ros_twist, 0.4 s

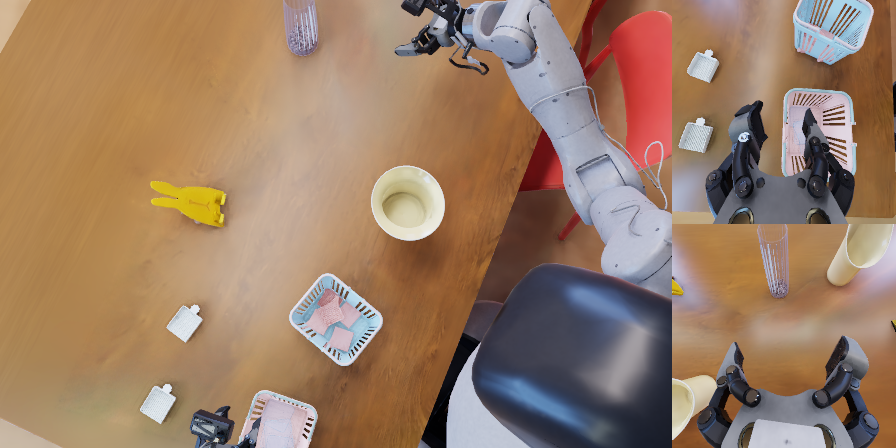R 539 -484 222, 78 13 -62, 17 -99 0, 121. L 357 307 123, 19 -76 -63, -93 -33 12, 50. Camera 288 103 1368, 11 -16 -98, -81 -59 0

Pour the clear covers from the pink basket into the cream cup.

right_twist: {linear: {x: 0.001, y: 0.000, z: 0.002}, angular: {x: 0.00, y: -0.01, z: 0.00}}
right_gripper: {position: 0.121}
left_twist: {linear: {x: -0.008, y: -0.002, z: -0.011}, angular: {x: 0.01, y: 0.02, z: -0.07}}
left_gripper: {position: 0.050}
